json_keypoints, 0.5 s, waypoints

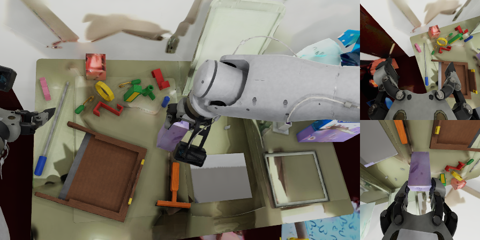R 428 -11 147, 6 10 -99, 28 95 11, 53. L 455 344 211, 78 -22 -59, -27 -96 1, 121. Camera 157 193 866, 35 -26 -90, -10 -97 24
{"right": {"points": [421.0, -23.7, 266.4, 417.9, -46.3, 143.0, 438.2, 23.4, 151.4]}, "left": {"points": [361.5, 370.8, 282.3, 435.9, 276.7, 211.9, 473.5, 412.2, 211.0]}}

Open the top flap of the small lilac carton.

{"right": {"points": [430.7, -20.2, 269.1, 420.3, -22.6, 148.5, 440.0, 2.6, 150.5]}, "left": {"points": [361.4, 370.8, 282.2, 435.8, 276.7, 211.9, 473.5, 412.1, 210.9]}}
